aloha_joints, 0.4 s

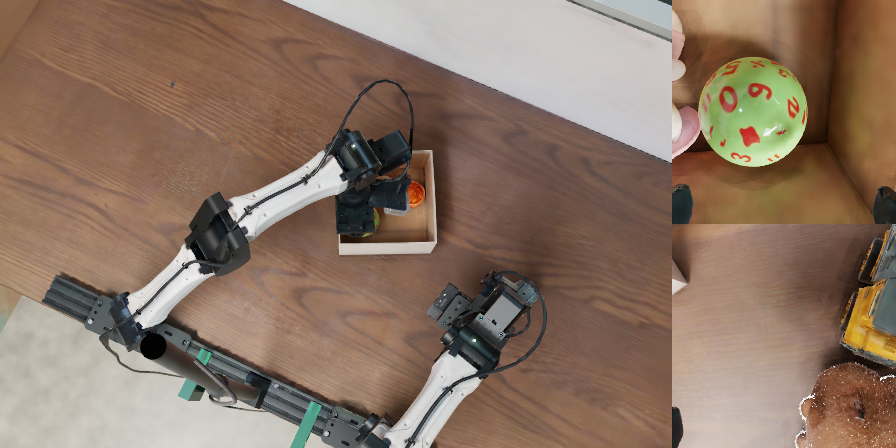R joints -15 73 49 -43 -10 -3, 279 -298 119, 42 6 -91, -16 -98 -14, 91. L joints -36 140 136 -88 10 30, 362 -40 106, -12 -11 -99, -89 -43 16, 76. Camera 24 -155 1428, 22 10 -97, 42 -91 0
[-0.631, 2.445, 2.366, -1.529, 0.176, 0.515, 0.84, -0.269, 1.272, 0.849, -0.749, -0.170, -0.050, 1.00]

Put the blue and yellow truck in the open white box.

[-0.650, 1.773, 1.620, -1.234, 0.088, 0.482, 1.00, -0.279, 1.795, 1.441, -1.125, 0.084, 0.202, 1.00]
